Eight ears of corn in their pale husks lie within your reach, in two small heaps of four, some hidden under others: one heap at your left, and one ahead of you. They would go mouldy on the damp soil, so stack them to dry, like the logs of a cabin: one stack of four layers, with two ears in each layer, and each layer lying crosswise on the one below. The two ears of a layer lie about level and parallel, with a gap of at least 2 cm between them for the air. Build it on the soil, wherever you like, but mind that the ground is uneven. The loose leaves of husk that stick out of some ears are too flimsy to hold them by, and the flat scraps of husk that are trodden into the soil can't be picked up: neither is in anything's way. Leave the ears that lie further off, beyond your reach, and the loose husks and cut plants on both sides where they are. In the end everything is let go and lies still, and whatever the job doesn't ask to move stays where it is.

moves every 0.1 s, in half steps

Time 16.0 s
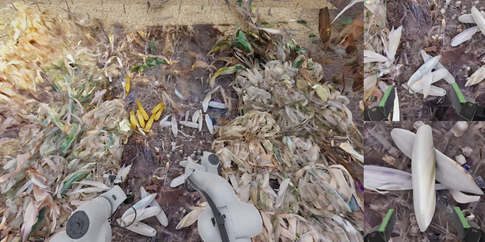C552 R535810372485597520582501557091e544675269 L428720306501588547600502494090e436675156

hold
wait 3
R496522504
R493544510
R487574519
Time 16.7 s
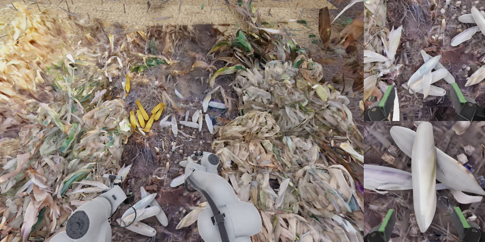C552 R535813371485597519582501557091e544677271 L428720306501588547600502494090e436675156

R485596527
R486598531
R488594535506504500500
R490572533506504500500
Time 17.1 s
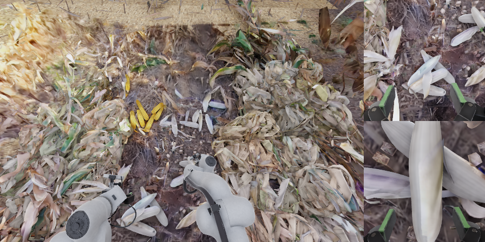C552 R533827373485597518582502557091e543686277 L428720306501588547600502494090e436675156

R492552529506504500500
R493528524506504500500
R495510520506504502500
R497500516506504502500
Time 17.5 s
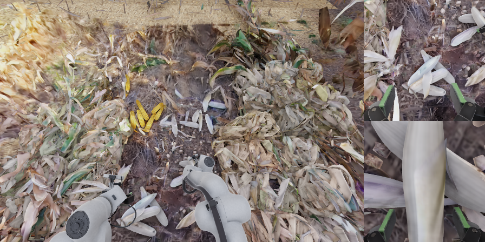C552 R532833375486597518582502558091e543691280 L428720306501588547600502494090e436675156

R497496512506504502500
R496496508506504500500
R496498506506504500500
R496498504
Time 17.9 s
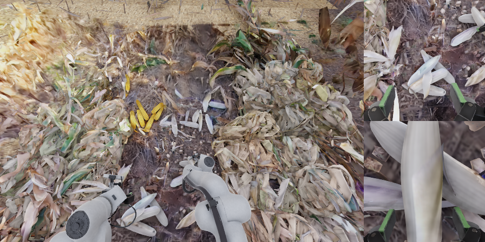C552 R532832377485597520582501557091e543691281 L428720306501588547600502494090e436675156

hold
hold
R502500496
R502500496
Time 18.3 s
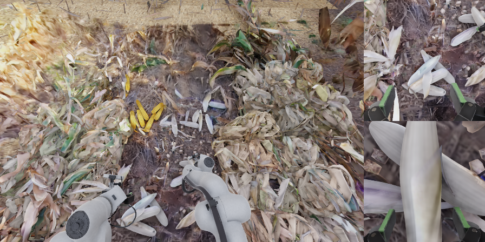C552 R532832377486597521583500556091e543691281 L428720306501588547600502494090e436675156

R500500494
R500500494
R500498494
R500498496
R500496498
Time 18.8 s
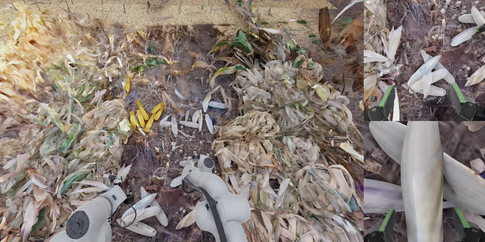C552 R532832377486597521583500556091e543691281 L428720306501588547600502494090e436675156

R502496498
R502496500
R502496500
R502496500500498500460
R502496500500498500460
R502496500500500500460
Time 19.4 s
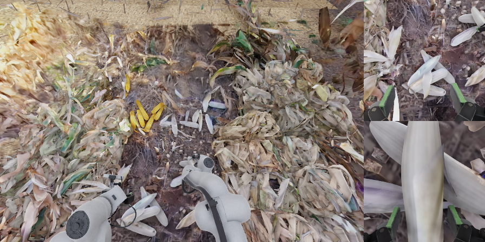C552 R532832377486597521583500556073e542691281 L428720306501588547600502494090e436675156

R502496500500500500460
R502498498500498500460
R502498498500498500460
R500500496498498500460
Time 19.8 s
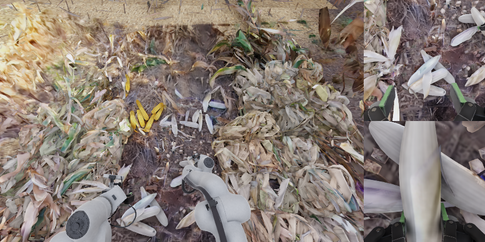C552 R532832377486597521583500556050e543691281 L428720306501588547600502494090e436675156

R500500496498498500460
R502482496498498500460
R502464494
R503440488498496500490
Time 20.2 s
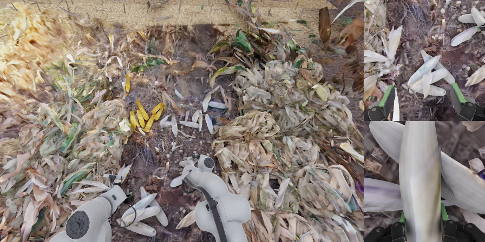C552 R532831376486597521583500556050e543690280 L428720306501588547600502494090e436675156

R503420482498492500490
R505414442496474496490
R507416403496458492490
R510430357493442490490
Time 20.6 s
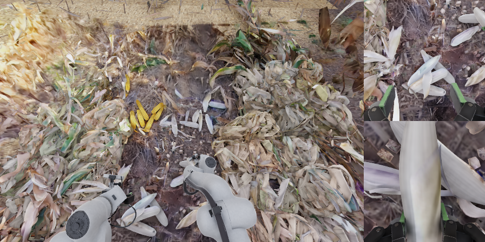C552 R533822369486597519575498566050e544681274 L428720306501588547600502494090e436675156

R510442325491432488490
R509452309491426488490
R511456305491422488490
R511460307493422488490
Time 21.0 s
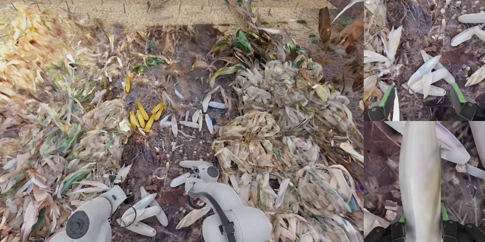C552 R535819342487599507545500589050e548668263 L428720306501588547600502494090e436675156

R512464313497422486490
R512468317499422488490
R512472321499422488490
R512482325499422488490
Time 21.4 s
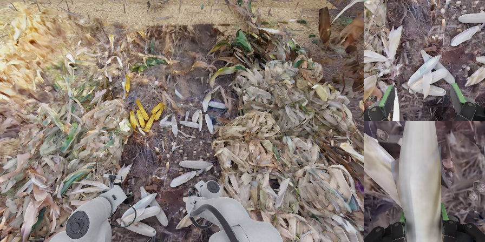C552 R536818312492600498507503600050e550659251 L428720306501588547600502494090e436675156

R515490331501422488490
R511512343501422488490
R510532351501422488490
R502556390502432492490
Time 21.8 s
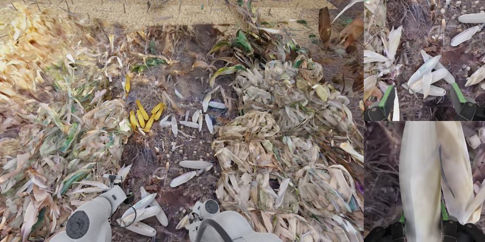C552 R539821285501600493468507594050e549656245 L428720306501588547600502494090e436675156

R498576424502442494490
R496580470502462496490
R496584502502476496490
R497564522502486498490
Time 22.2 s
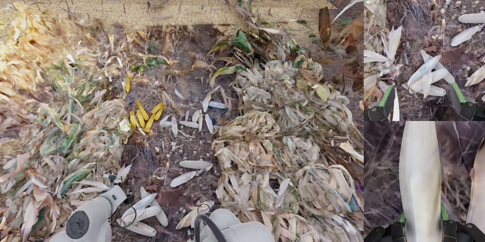C552 R539830274504600493451509586050e543660252 L428720306501588547600502494090e436675156

R496544532504492500490
R496528536504494500490
R494516536
R492510533
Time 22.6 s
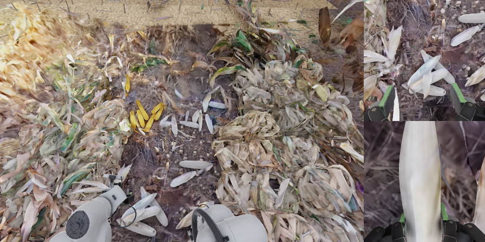C552 R540834274505600493449509585050e541664257 L428720306501588547600502494090e436675156

R492508531
R493508524
R495508516
R498506506
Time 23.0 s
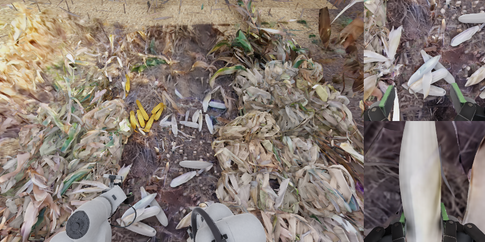C552 R539834278505600494447507585050e540665258 L428720306501588547600502494090e436675156

hold
hold
hold
R498496498
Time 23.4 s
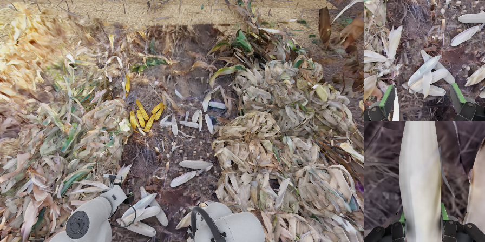C552 R539835278505600494447508585050e540666259 L428720306501588547600502494090e436675156

R498496500
R498496500
R498496500
hold
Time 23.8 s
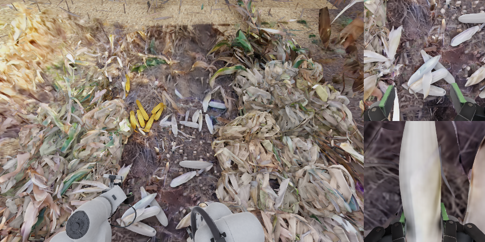C552 R539835278505600494448508585050e540666259 L428720306501588547600502494090e436675156

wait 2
R498508500500502500490
R498518500
R496528500500504500490
R498536500
R498540500
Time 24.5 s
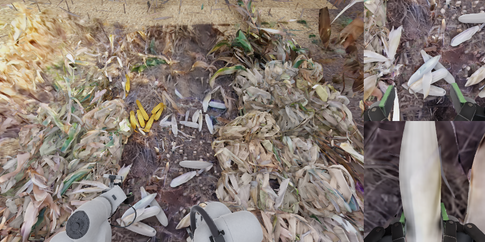C552 R539837278505600495449507586050e539667260 L428720306501588547600502494090e436675156

R498540498
R496536498
R496532498
R496526498
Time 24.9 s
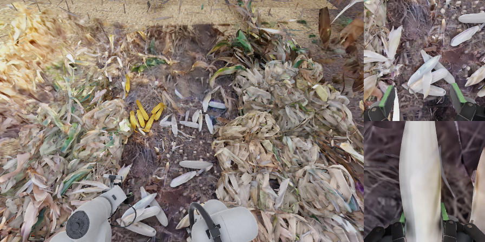C552 R539840278505600495449507586050e538671264 L428720306501588547600502494090e436675156

R496520498
R496514498
R494512498
R494512498500502502521
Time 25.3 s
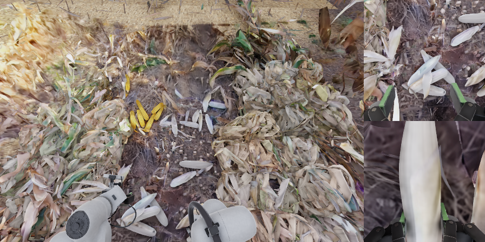C552 R539841278505600495449507586050e537672265 L428720306501588547600502494090e436675156

R496510496500502502521
R498508496498502500521
R502506496498502500514
R502506498498502500505
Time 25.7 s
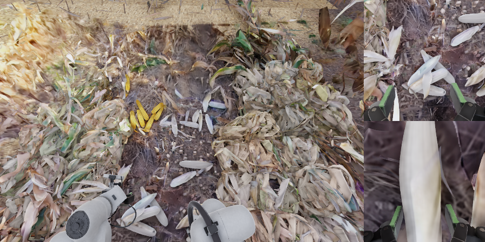C552 R538842278505600495450507586071e537673265 L428720306501588547600502494090e436675156

R504504498
R504502500
hold
hold
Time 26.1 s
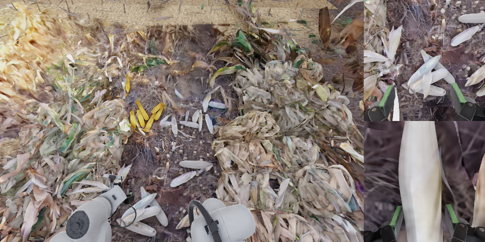C552 R538842278504600494450507587071e537673266 L428720306501588547600502494090e436675156

hold
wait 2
R500480500
R500460500
R498438502
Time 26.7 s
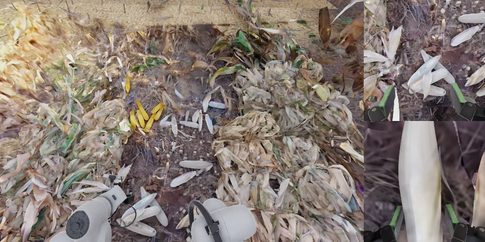C552 R538841278505600494451508587071e538672265 L428720306501588547600502494090e436675156

R498418504
R491404517
R486396529504498502500
R468400570506500504500
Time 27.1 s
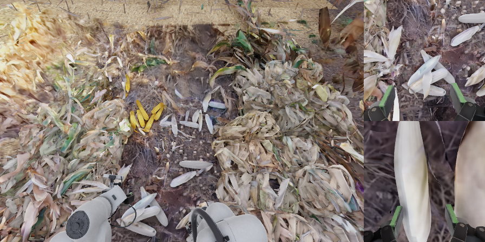C552 R536832283505600494451507587071e542663256 L428720306501588547600502494090e436675156

R456410605508502506500
R446428637510504505500
R439444658510504505500
R435464666508504506520
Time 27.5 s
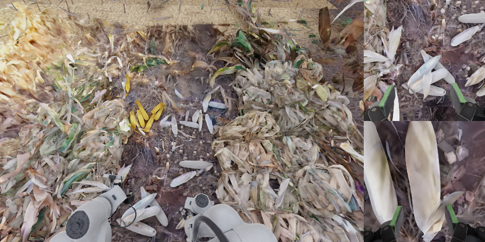C552 R528820304501600501452500588072e545659250 L428720306501588547600502494090e436675156

R433478668506504506520
R432492672506504506517
R432502674506506504507
R430510676506506504500
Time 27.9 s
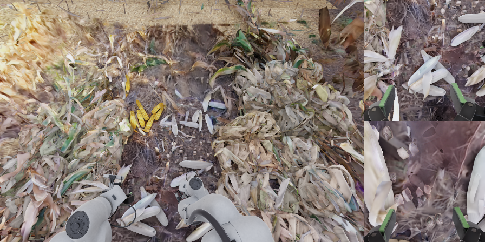C552 R518815329498600506454494589090e544663256 L428720306501588547600502494090e436675156

R428514678506506504500
R431520670504506504500
R435526660504506504500
R449538625504506504500
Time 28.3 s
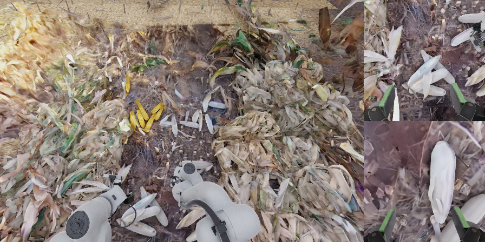C552 R508816352495599510456489589090e541673266 L428720306501588547600502494090e436675156

R461546596
R477540557
R486528533
R493512516
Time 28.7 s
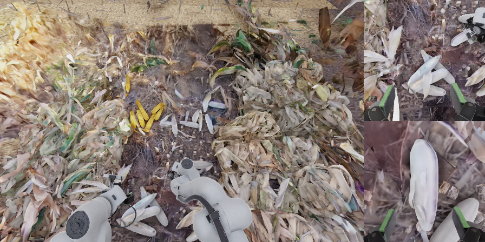C552 R505822361494599511457487589090e539680273 L428720306501588547600502494090e436675156

R494502508
R496496504
R498496504
hold
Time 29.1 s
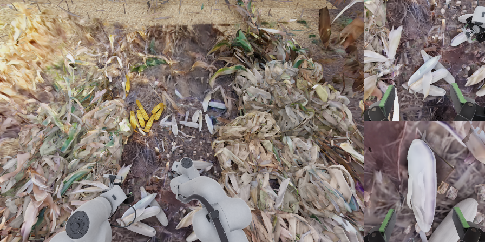C552 R504821362494599511458488590090e539681273 L428720306501588547600502494090e436675156

hold
hold
hold
hold
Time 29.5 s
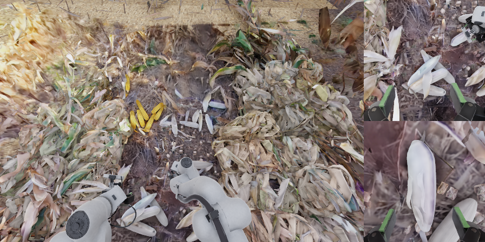C552 R504821362494599511458488590090e539681273 L428720306501588547600502494090e436675156

hold
hold
R504500502
hold
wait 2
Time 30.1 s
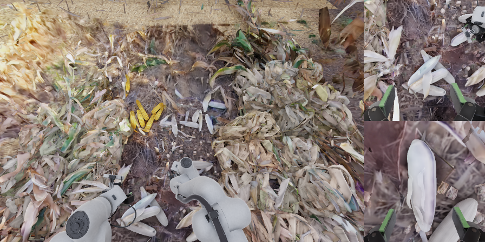C552 R504821362495599511458488590090e539681273 L428720306501588547600502494090e436675156

hold
hold
R498524502
R498546504
R497578510
